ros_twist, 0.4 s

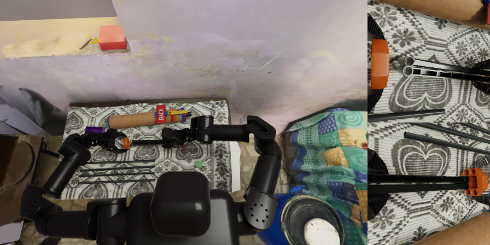R 370 91 43, 2 64 -77, 100 -3 0, 30. L 373 315 40, 6 -57 -82, -99 -10 0, 68. Camera 72 -13 1153, 35 -1 -94, -4 -100 -1

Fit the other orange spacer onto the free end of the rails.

right_twist: {linear: {x: 0.000, y: 0.000, z: 0.000}, angular: {x: 0.00, y: 0.00, z: 0.00}}
right_gripper: {position: 0.010}
left_twist: {linear: {x: -0.002, y: -0.018, z: 0.000}, angular: {x: 0.00, y: 0.00, z: -0.29}}
left_gripper: {position: 0.052}
